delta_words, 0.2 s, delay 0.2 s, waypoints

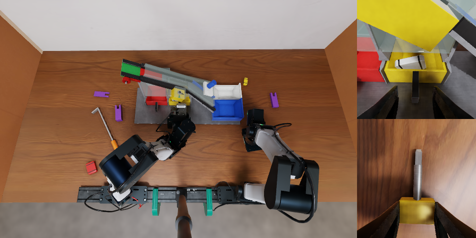R 332 872 183, 27 96 6, 14 2 -99, 39. L -3 813 322, 1 38 93, 100 0 -1, 40. Camera 891, -1 95 32, 100 1 0

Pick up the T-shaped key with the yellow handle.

R down 2 near 2 tipnear 1 open 20 L tipleft 1 close 1
